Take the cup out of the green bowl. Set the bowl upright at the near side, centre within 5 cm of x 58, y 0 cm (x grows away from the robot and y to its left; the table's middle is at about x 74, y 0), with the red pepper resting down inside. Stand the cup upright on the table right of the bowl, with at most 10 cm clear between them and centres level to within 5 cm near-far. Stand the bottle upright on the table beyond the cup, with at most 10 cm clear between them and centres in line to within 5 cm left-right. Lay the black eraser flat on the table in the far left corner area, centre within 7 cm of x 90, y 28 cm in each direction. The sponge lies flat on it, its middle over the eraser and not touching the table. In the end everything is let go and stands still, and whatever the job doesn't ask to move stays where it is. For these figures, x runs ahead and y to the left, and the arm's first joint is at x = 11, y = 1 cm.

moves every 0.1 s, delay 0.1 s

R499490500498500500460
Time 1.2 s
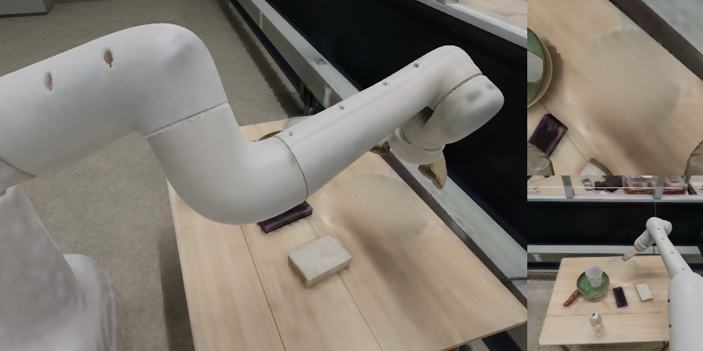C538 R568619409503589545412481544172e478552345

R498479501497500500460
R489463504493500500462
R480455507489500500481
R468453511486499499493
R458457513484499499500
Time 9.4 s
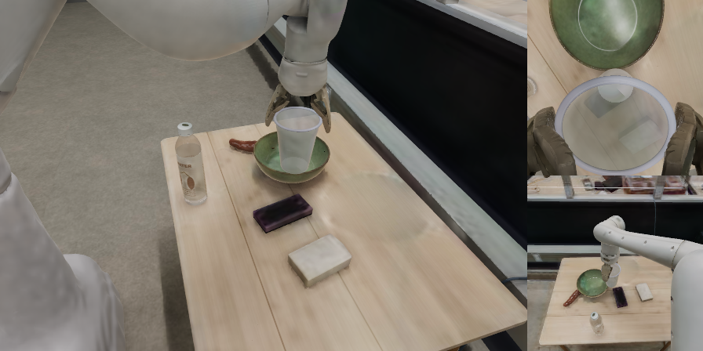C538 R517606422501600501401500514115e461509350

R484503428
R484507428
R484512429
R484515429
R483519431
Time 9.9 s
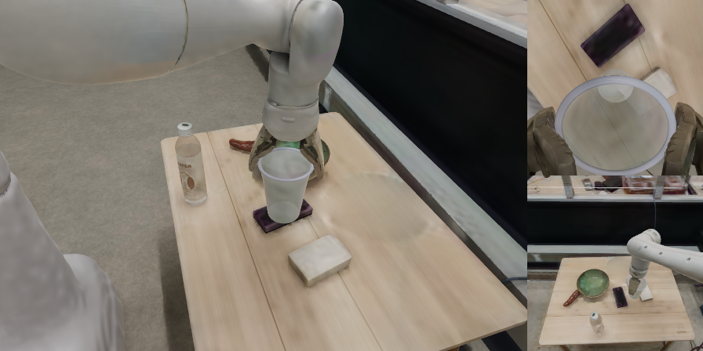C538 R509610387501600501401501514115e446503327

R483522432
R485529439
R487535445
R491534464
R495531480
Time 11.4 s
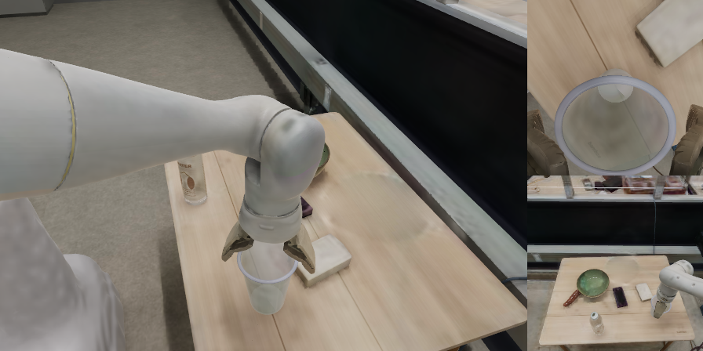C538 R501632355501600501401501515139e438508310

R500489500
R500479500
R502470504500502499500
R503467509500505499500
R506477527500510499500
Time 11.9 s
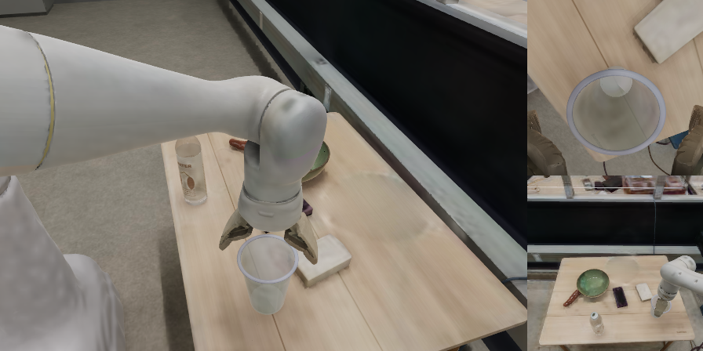C538 R501626355501600501401501516141e435505310

R509489543500514500500
R510504558500517500500
R512514564500521500500
R511522565501523500500
R511526563501525500500
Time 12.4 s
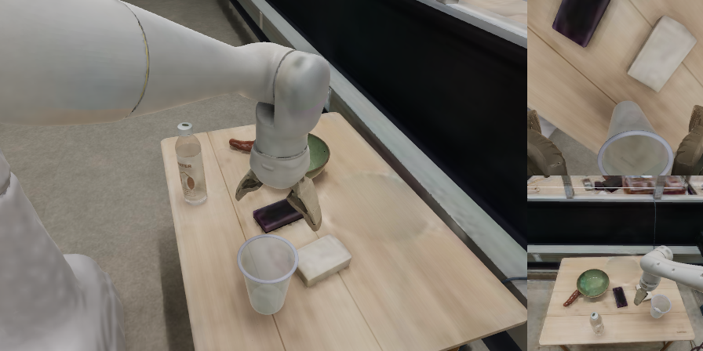C538 R507623379502600500414501552141e445506323

R510530560500524501500
R509533560500522501500
R507538550500518500500
R505540541500515500500
R502535523500509501500e522526518
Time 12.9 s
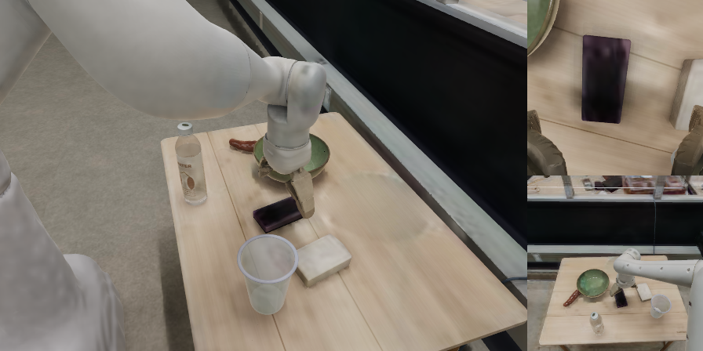C538 R512639406503600500444501583141e463515340

R500529511500504501500e515522508
R499516502
R499505501
hold
hold
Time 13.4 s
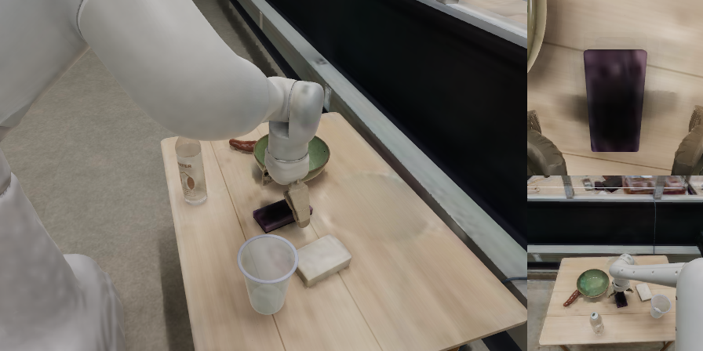C538 R513649410502600500450501587141e469523345

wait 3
R500507501500500500463
R500515501500500500463
R499516500500500500477
R499514499500500500495
R499508498
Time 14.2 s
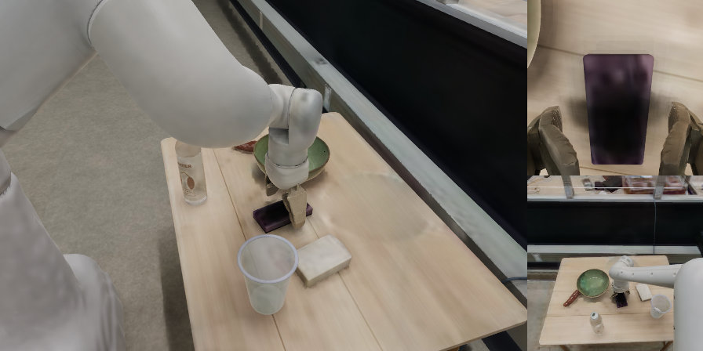C538 R513653411502600501450501587106e470525345

R499504498
hold
hold
R500501499499500501460
R500500499499500501460
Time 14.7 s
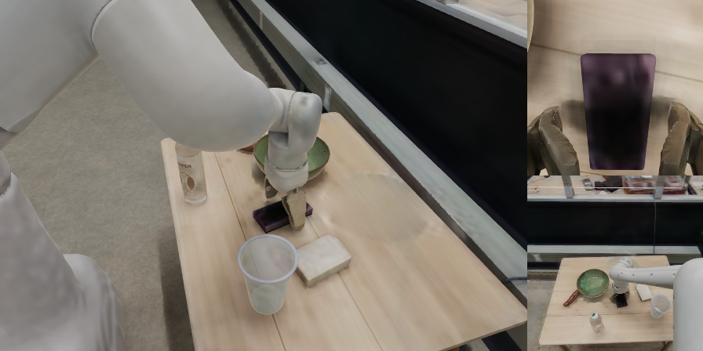C538 R513654411502600500450501587098e470526345

R499500499500500500460
R499500499500499500460
R498500499500499500460
R499500499499500500460
R499493499499500500460
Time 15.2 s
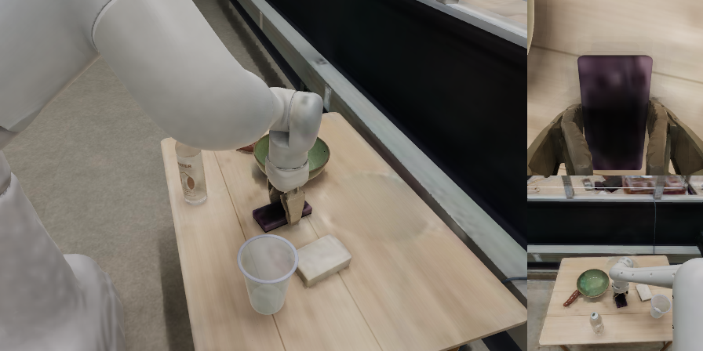C538 R513654411502600500450501587064e470525346

R499485499
R500472499
R500465500
R501469499
R501475500
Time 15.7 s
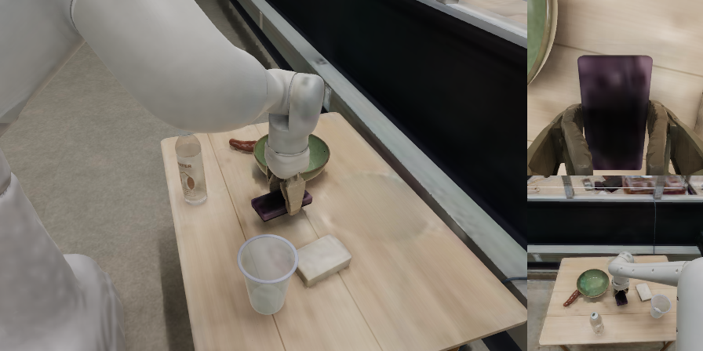C538 R513644410502600499450502587064e467520345

R500486499
R500494500
hold
hold
R501488503
R503477507
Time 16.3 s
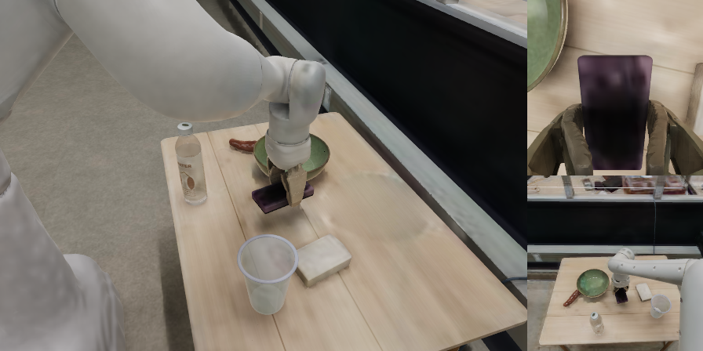C538 R513639410502600499450502587064e466517345

R512469526
R518467543
R522472558
R524478562
R524486565
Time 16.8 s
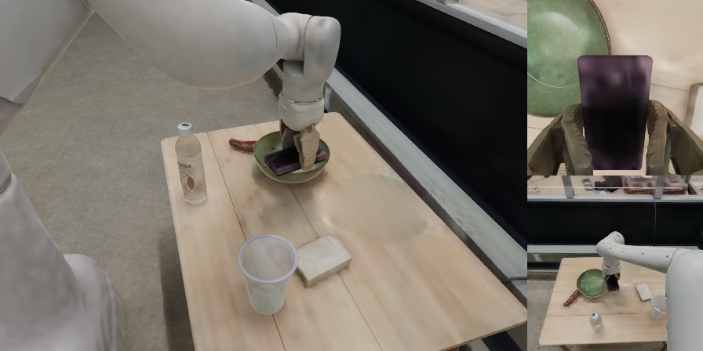C538 R520625425502600500451502587064e467516353

R523490566
R520494567
R518496569
R512502571
R507506572
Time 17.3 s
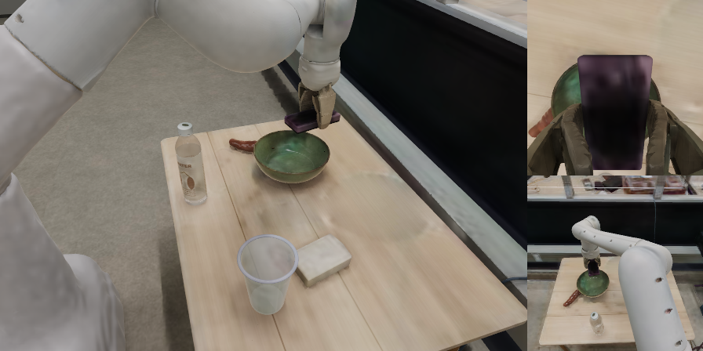C538 R532618457502600500451501587064e475526382

R497516570
R490524568
R486538558
R485549549
R489557532
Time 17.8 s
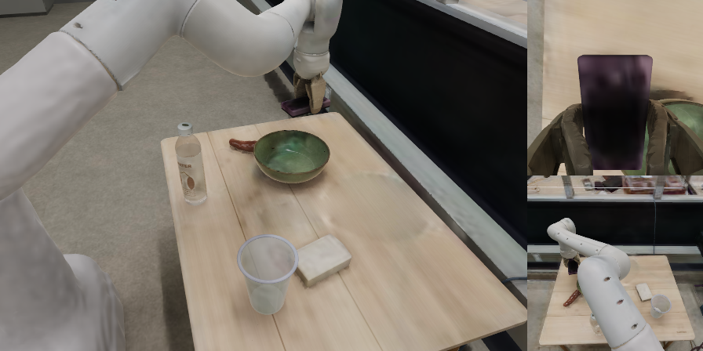C538 R531629493502600500450501587064e475543414

R493559519
R497548507
R499537502
R501523500e500509506
R500516499e499504504
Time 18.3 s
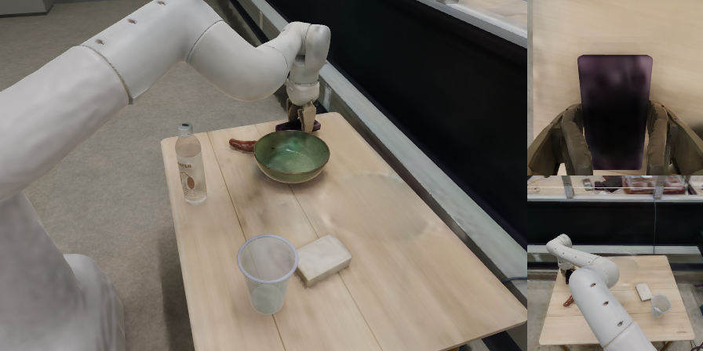C538 R529652500502600500450501586064e474558423

R501507499
R500504500
hold
hold
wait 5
R499501500500500501534
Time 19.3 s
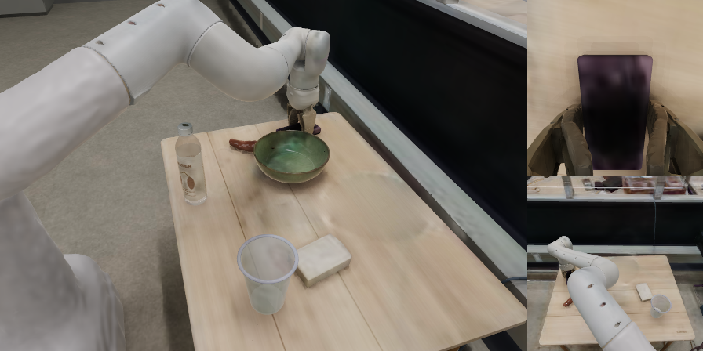C538 R529654500502600500450501587064e474559424

R499501500500500501534
R499501499500500500528
R500499498500500500509
R501487499
R501476498
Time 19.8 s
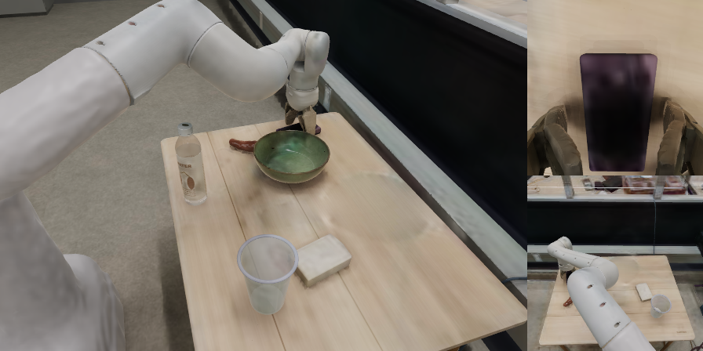C538 R529655500502600500450501586097e474558424

R502455496503498501500
R503440493505496502500
R508436480507496503500
R509439470508496504500
R513449454508495505500
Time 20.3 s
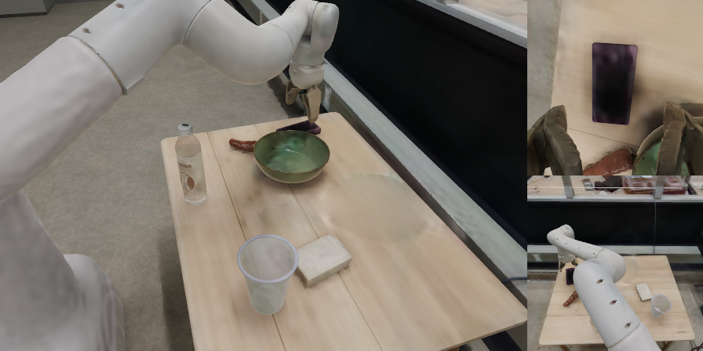C538 R528636497498600505445495583097e475547417

R515458445508494505500
R516471435508495505500
R516479432509495506500
R517491430509495506500
R517500430508495506500e504501450
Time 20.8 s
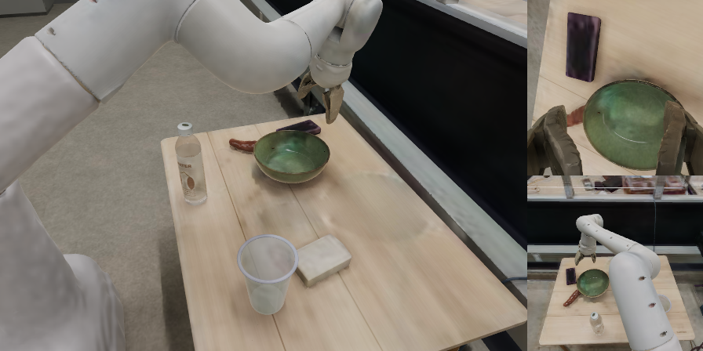C538 R535618468485597520436475573097e479537387

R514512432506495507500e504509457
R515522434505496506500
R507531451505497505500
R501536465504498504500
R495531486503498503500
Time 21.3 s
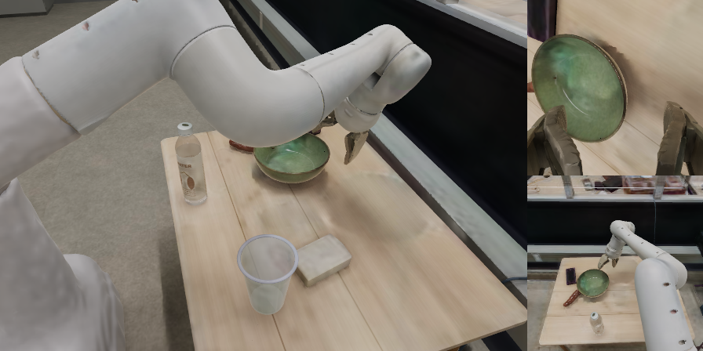C538 R540628439473592528433461563097e482544368

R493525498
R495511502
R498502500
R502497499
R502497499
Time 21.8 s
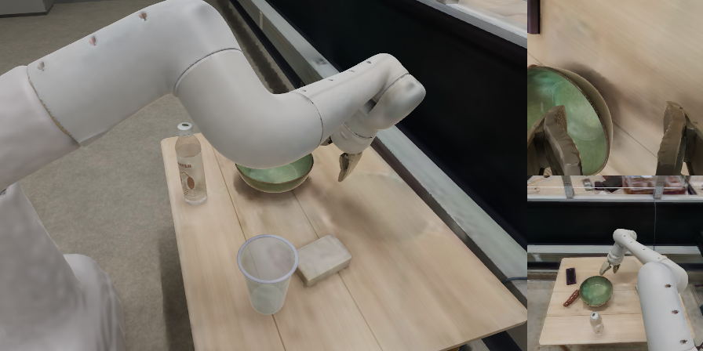C538 R538637438471591529433459562097e483548366

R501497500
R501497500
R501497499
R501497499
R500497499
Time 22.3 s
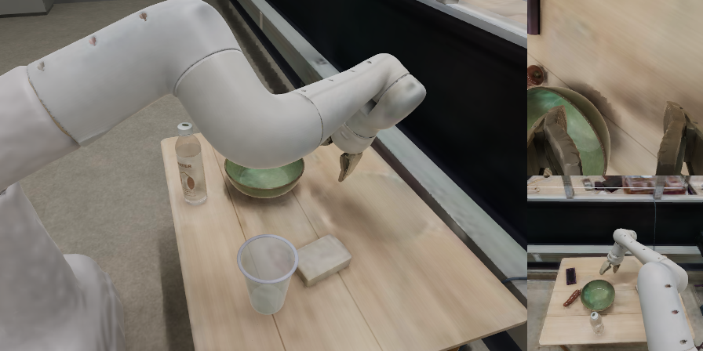C538 R538637438471591529433459562097e483548366

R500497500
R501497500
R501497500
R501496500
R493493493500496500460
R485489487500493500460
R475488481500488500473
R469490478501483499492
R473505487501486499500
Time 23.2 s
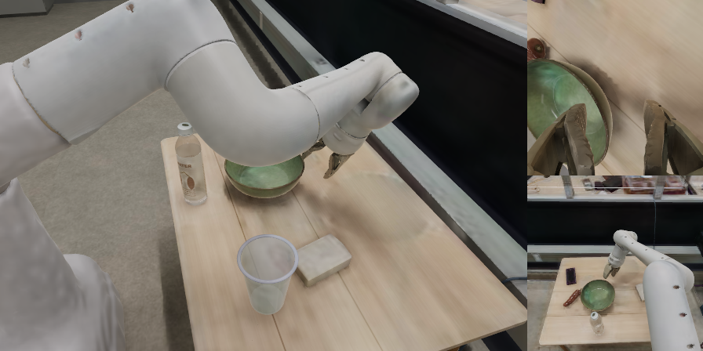C538 R529636433466591524425459551057e481545362

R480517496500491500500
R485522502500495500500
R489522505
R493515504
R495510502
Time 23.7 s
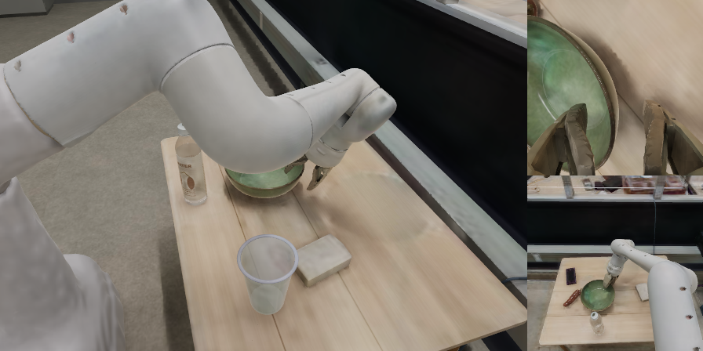C538 R521644431464591521419459542056e481544359

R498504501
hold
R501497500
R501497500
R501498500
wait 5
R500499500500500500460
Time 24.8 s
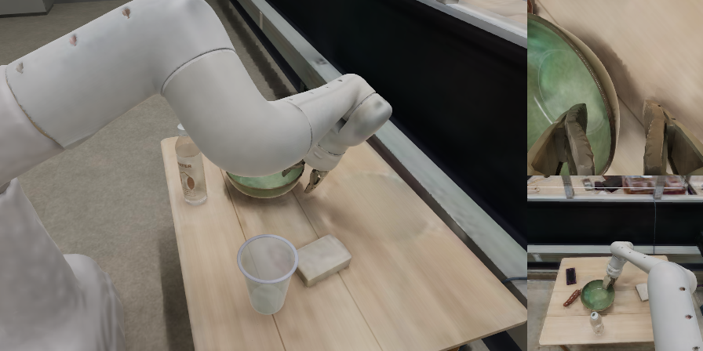C538 R520647432464591521419459542056e481545359

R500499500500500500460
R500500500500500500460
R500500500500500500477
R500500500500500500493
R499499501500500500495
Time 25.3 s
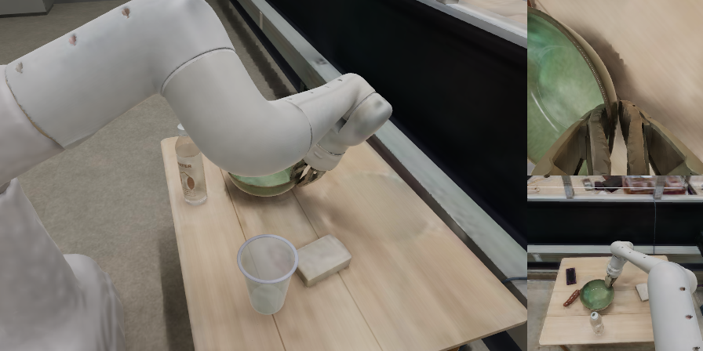C538 R520647432464591520419459542006e481545359

R499487501500500500495
R500475500500500500495
R501468501
R501467502
R500480502
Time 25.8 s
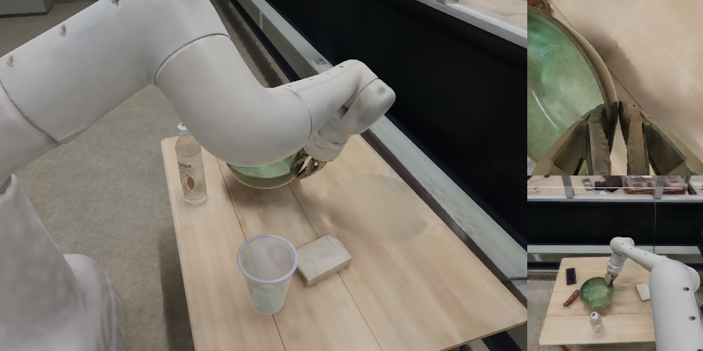C538 R520639431464591520419459542006e479541358

R500491502
R500497501
R500497502
R499497502
R499497502
R499497502
R500497501
R500497501
R500498501
R500498501
R500498501
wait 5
R502499490
R505499479
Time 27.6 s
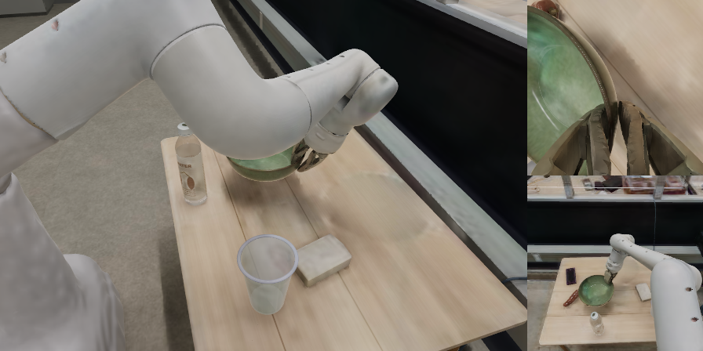C538 R520635432465591520419459542006e479539358

R507498459
R508498446
R500498436
R491497435
R477499445
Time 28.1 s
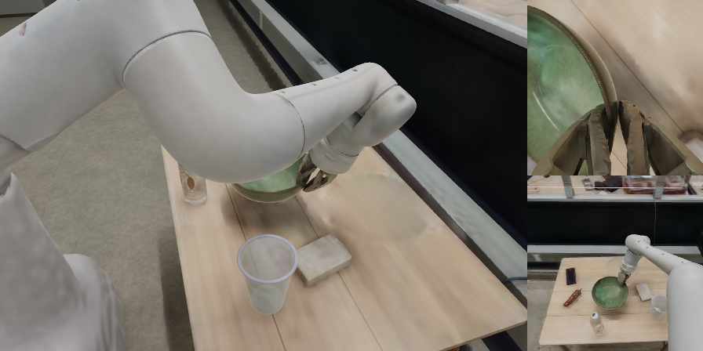C538 R521634412464591520419459541006e475537346

R467501455
R469512467
R477523475
R487528487
R493528494
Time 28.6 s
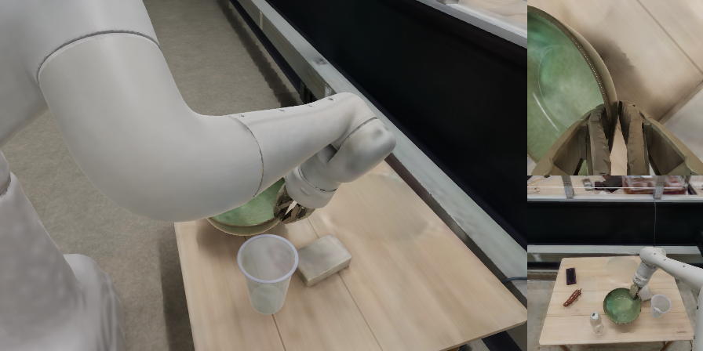C538 R508639391465591520419459542006e466531328

R498522498
R498517498
R499510498
R499506499
R500503499
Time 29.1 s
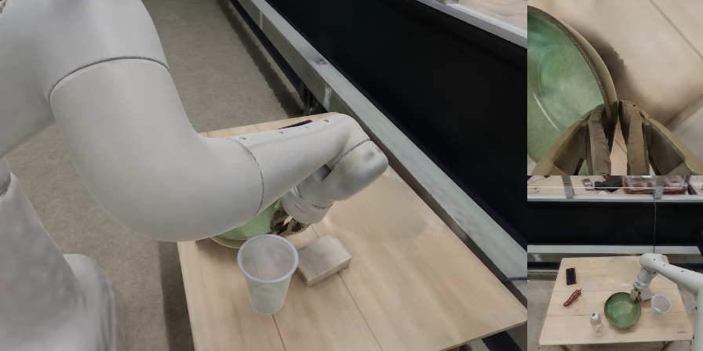C538 R507646391464591521419459542006e467535327

R500503499
R500503499
R500503499
R500503499
R500502499
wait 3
R500501500500500500540
R500501500500500500540
R500501500500500500540
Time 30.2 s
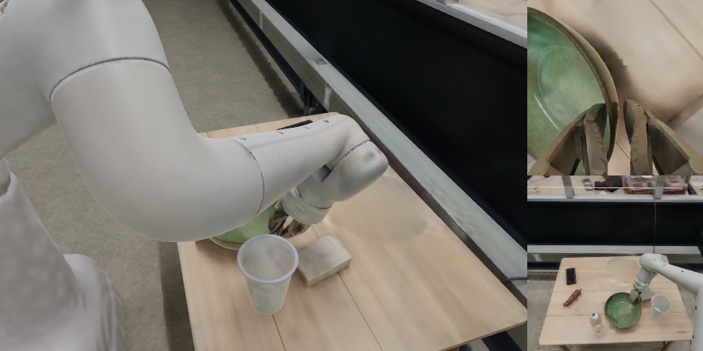C538 R507647391464591521419459542026e467535327

R500500499500500500536
R503491497500500500523
R507483496500500500509
R515470491498504497500
R520462488496508494500
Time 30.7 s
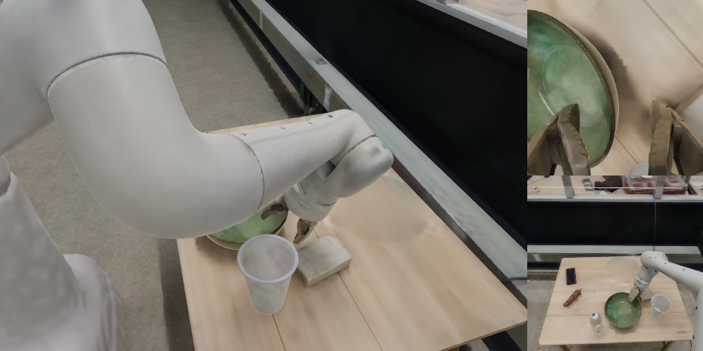C538 R509643390465591521419459543071e466533327

R526468483494514490500
R531479477491518488500
R530495475489520488500
R529507477488520488500
R521521482488518490500
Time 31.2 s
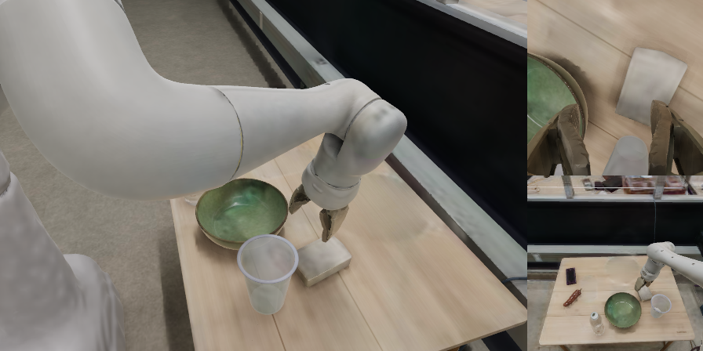C538 R523633382486598515429479567071e461523325

R516530487488516491500
R507529494492510495500
R500524499496505498500
R499513499498503499500
R499505499
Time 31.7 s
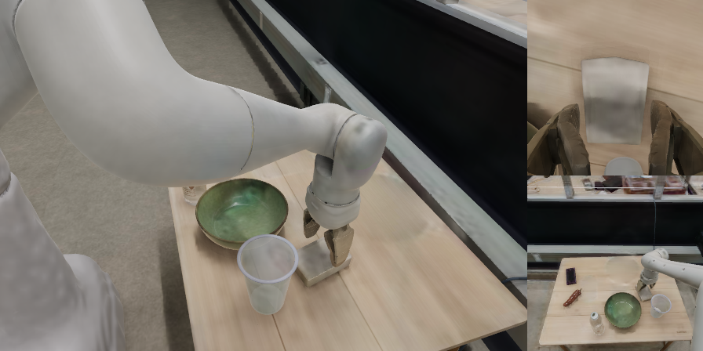C538 R531646376502600501446500584071e464523330

hold
hold
R499500499500500500540
R499500499500500500540
R500511499500500500529
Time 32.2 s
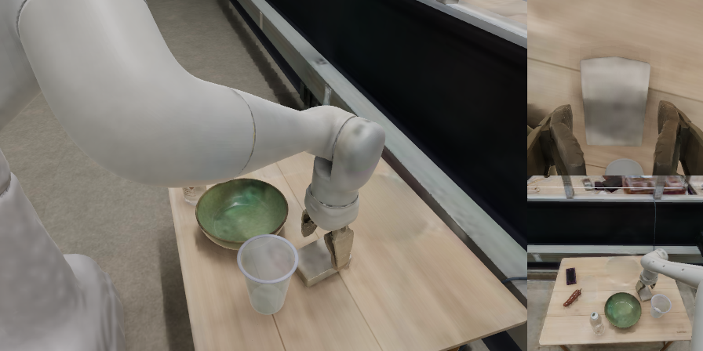C538 R531646376502600500446501584095e464523331

R500521499500500500510
R498522499
R499517500
R500509500
R500503499
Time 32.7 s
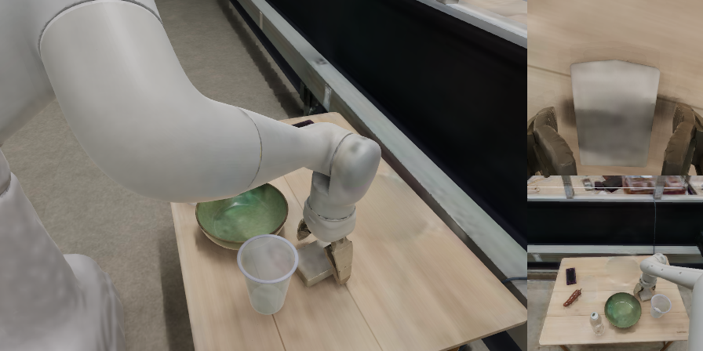C538 R530654376502600500446501584114e466527331

hold
hold
R500500499500500500460
R500499499500500500460
R500499500500500500460
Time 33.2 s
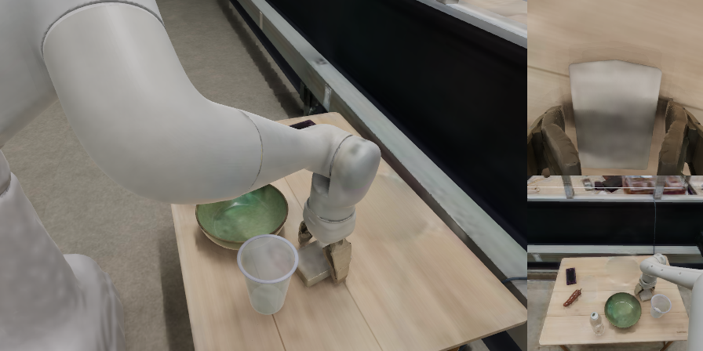C538 R531655376502600500446501584091e467527331

R499500500500500500460
R499500500500500500460
R499500500500500500460
R499492500500500500460
R499484500500500500460
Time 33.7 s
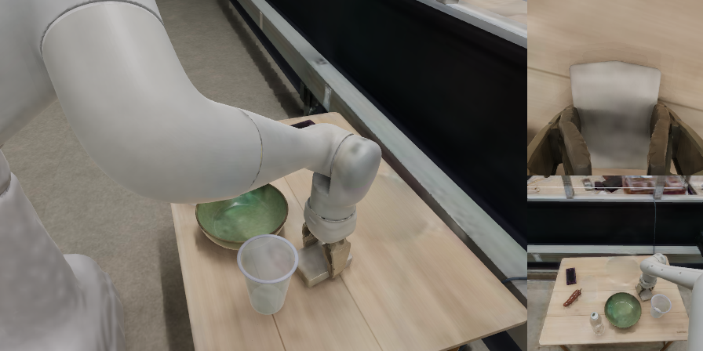C538 R531654375502600500446501584068e466527331

R500472500
R499465500
R500469500
R500476500
R500487500
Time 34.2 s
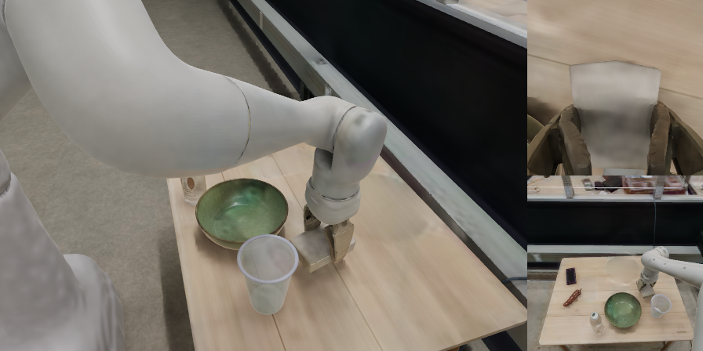C538 R531642376502600500446501584067e462520330

R500494500
hold
hold
R499489505
R499479511
R501477533
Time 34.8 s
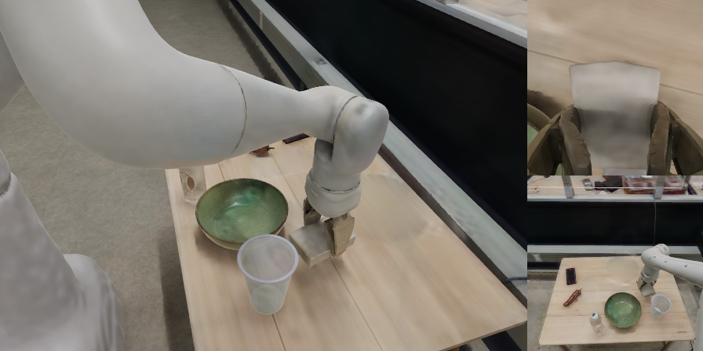C538 R530637376502600500446501584067e462518331

R501480553
R500487568500500500490
R500492572
R499498574
R499502573
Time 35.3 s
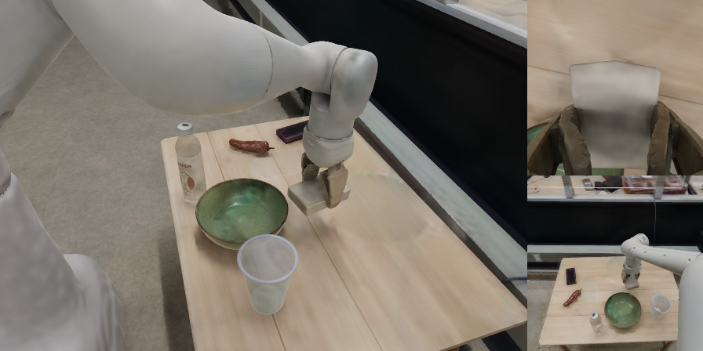C538 R531630403502600500448501586067e466517346

R498505572
R498505572
R498506571500500500490
R498506571
R498506570e512523552
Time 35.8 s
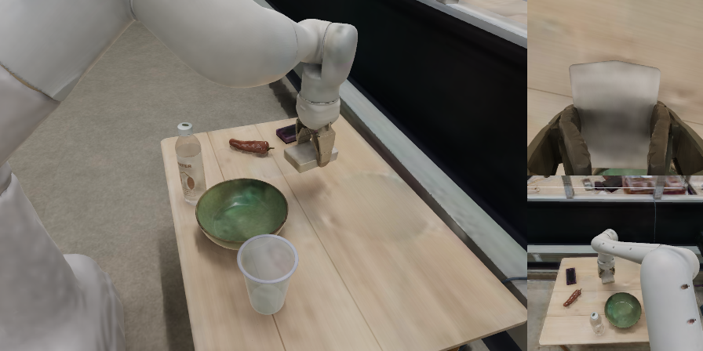C538 R530631439502600500449501586067e473523369

R498506571499500500490e510526554
R497508572
R496509573
R496513571
R496516571500500501490
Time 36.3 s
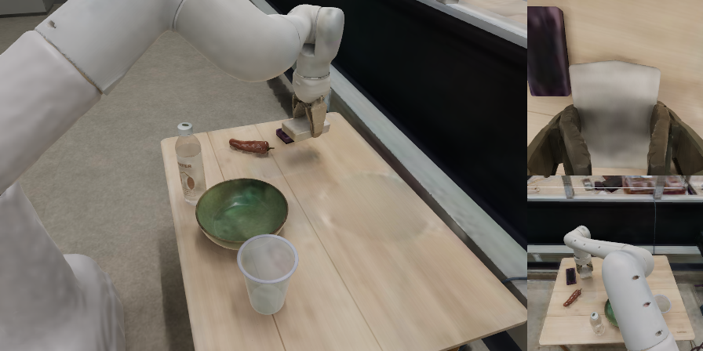C538 R530633470503600500449501586067e477534394

R496523563
R496528556
R496531535
R495531518
R498524504
